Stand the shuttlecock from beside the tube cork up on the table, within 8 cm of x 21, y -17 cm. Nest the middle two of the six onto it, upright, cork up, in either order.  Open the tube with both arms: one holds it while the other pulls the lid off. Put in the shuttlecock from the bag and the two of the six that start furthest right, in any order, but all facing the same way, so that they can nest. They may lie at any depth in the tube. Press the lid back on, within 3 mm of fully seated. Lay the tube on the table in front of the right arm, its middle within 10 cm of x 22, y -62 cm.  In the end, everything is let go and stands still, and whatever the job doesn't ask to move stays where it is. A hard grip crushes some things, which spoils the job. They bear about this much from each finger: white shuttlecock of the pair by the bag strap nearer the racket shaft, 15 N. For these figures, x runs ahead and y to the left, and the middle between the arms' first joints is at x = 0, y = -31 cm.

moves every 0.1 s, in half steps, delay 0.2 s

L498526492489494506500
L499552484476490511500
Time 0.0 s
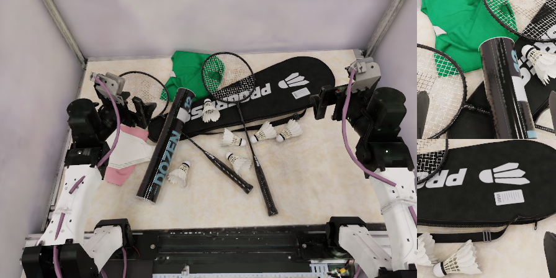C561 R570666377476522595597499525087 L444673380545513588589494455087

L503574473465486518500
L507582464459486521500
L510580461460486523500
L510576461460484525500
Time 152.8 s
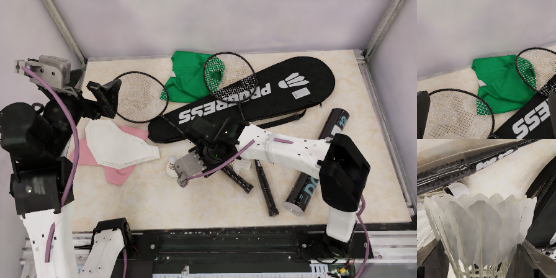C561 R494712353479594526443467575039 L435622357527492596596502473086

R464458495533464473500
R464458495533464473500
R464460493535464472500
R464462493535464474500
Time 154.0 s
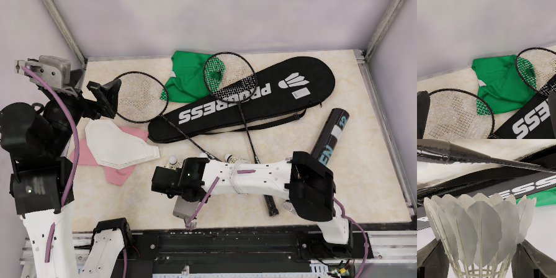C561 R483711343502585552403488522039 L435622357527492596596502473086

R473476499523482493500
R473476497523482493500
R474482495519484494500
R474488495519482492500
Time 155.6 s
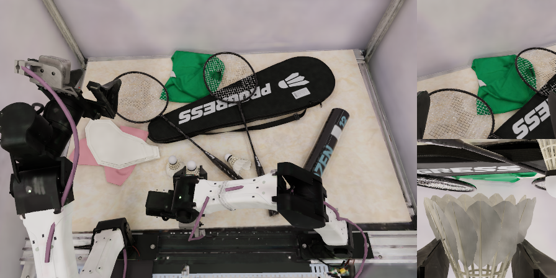C561 R478711341502575566400502501039 L435622357527492596596502473086

R500494498
R500494498
R500494500
R500494500
R500494500
R500494500
R500494500
R500494500
R500494500
R500494500
R493488508500500500500
R485480517499498496500
R470478531
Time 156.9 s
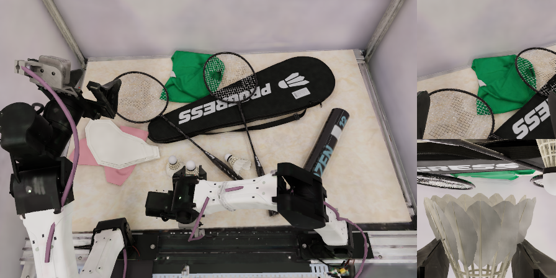C561 R478711341502575567400502501039 L435622357527492596596502473086

R460486545498498492500
R453512557497498486500
R450540566496500480500
R454556563494500479500
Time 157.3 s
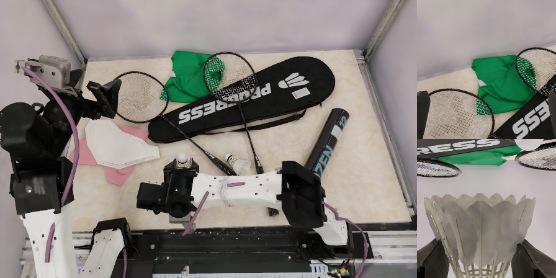C561 R470701345496573568400495499039 L435622357527492596596502473086

R456556554494500481500
R467554539495498487500
R476552530494500491500
R487562517494500493500
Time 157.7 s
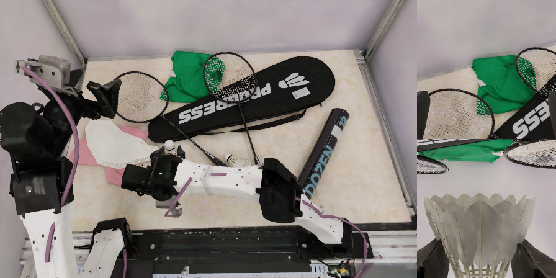C561 R461702355499573568400497501039 L435622357527492596596502473086

R486566509495500495500
R491582504495500495500
R494594501494500493500
R500608500494500491500
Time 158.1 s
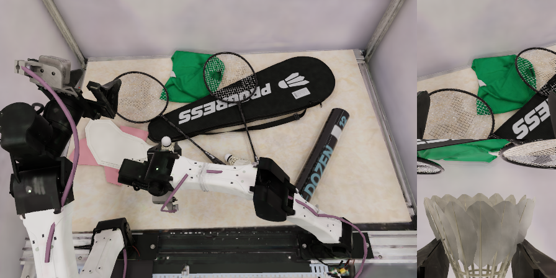C561 R460704357498573569400496501039 L435622357527492596596502473086

R500604498494500491500
R498596498494500493500
R498586498495500495500
R500580498495500495500
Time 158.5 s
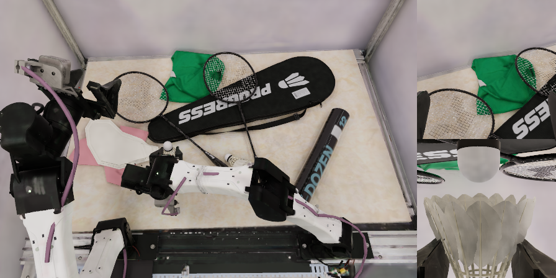C561 R461712356500573568400499501039 L435622357527492596596502473086

R502578498494500493500
R501574496494500493500
R501568496494500493500
R503574495494500491500
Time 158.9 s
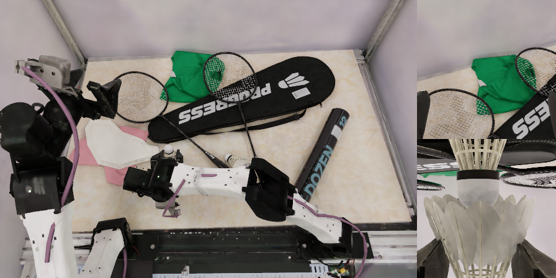C561 R460715356499573568400498501039 L435622357527492596596502473086

R503576495494500491500
R503574495494500491500
R503570495494500491500
R503564495494500491500
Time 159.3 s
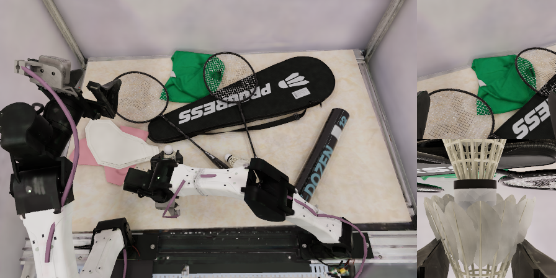C561 R460717356499573568400498501039 L435622357527492596596502473086

R505562495494500491500
R505562495494500491500
R505560495494500491500
R505556495494500491500
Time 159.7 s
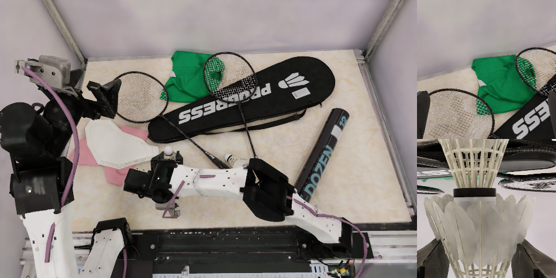C561 R460718356499573568400498501039 L435622357527492596596502473086

R503538495495500495500
R502512498
R498496500
R498490500
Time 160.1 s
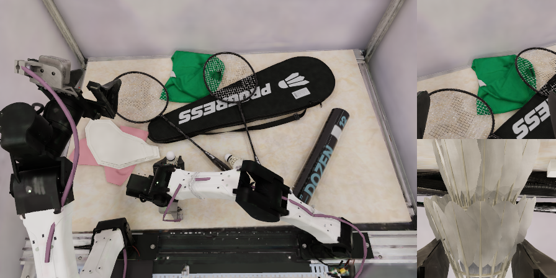C561 R461726355503575566400503501039 L435622357527492596596502473086

R500490502
R500490502
R500490502
R500490502
R500490502
R500490502
R500490502
R500490502
R500490502500500502536
R500490502500500502536
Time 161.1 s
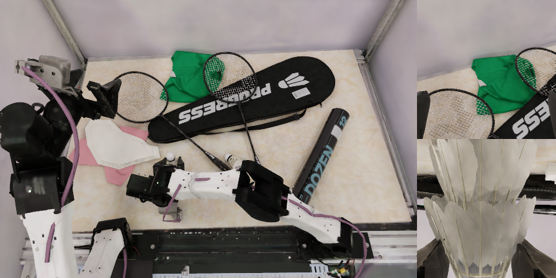C561 R461726355502575566400502501039 L435622357527492596596502473086

R500490502500500502527
R500492502
R500492502
R500494502
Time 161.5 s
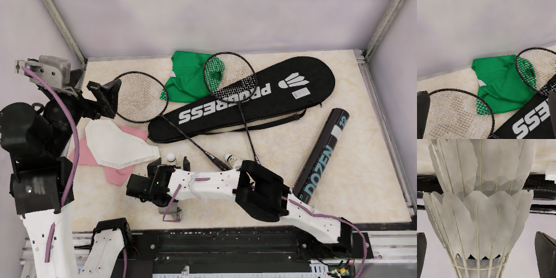C561 R461726355502575566400502501074 L435622357527492596596502473086

hold
R506494491500502498500
R508488480
R511472465499504496500
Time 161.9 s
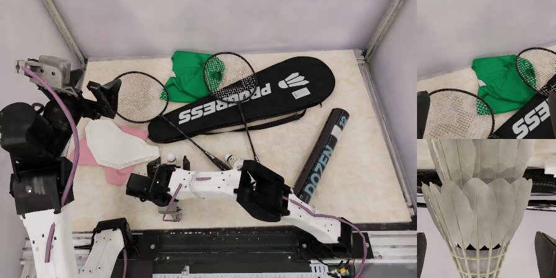C561 R461725355501575566400501501074 L435622357527492596596502473086

R512458449
R511440434501502494500
R512424428501502496500
R521416436498510500500
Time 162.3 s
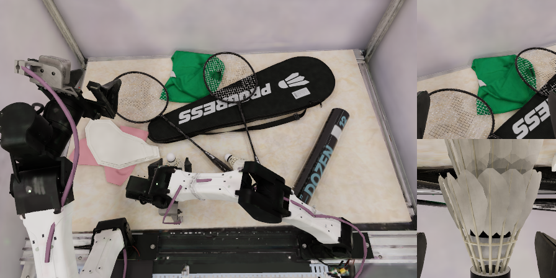C561 R462722351504576565400503503074 L435622357527492596596502473086

R536418448495518505500
R553434469491530514500
R563454481486538521500
R572472491483544524495
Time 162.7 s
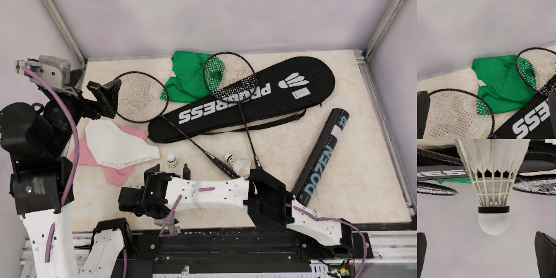C561 R464710342504577564400499508074 L435622357527492596596502473086

R578488500481548524495
R579502506478550521491
R581510514477554519491
R575514515479554519491
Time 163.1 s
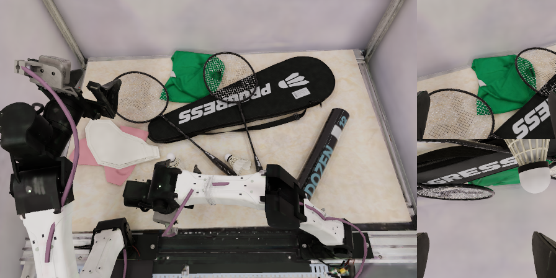C561 R474704342505582557405486528069 L435622357527492596596502473086

R570516510479554519491
R563518507479552519491
R558520506479552519491
R555522507479554517491
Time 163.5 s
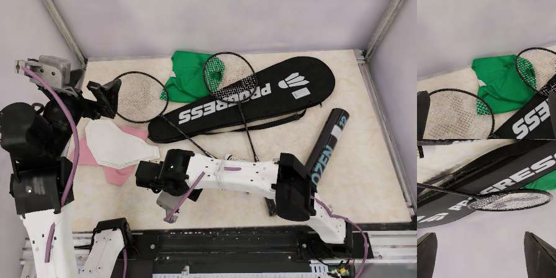C561 R484705345509587548418480553055 L435622357527492596596502473086

R552524505481554516491
R548524504481554516491
R547524502481554514495
R543522501481554516500
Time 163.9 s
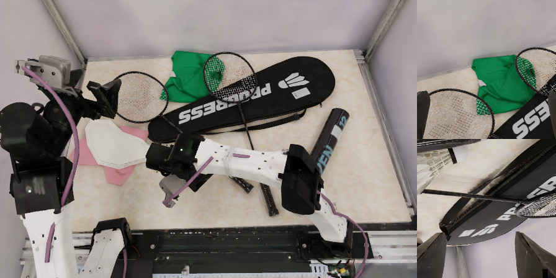C561 R492707349512592538437478574043 L435622357527492596596502473086

R543522501481554514500
R541524500481554514500
R538522498481556514500
R534522497480556512500
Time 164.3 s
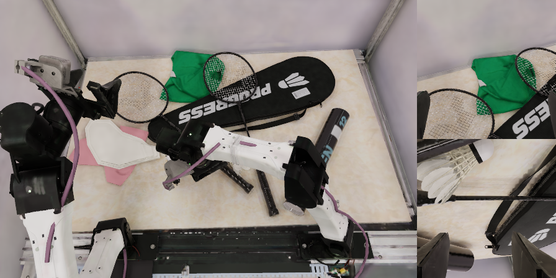C561 R499709351512595528460479589042 L435622357527492596596502473086

R532522495480556512500
R530522496480556512500
R527520494480556512500
R525520495480556510500
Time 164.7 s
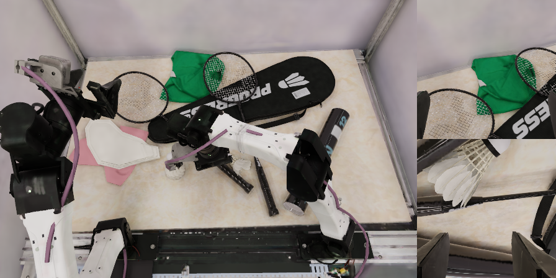C561 R504711353511598518488483598042 L435622357527492596596502473086

R523520495480556510500
R517522494479556508500
R514524497479556508500
R508528500479556508500
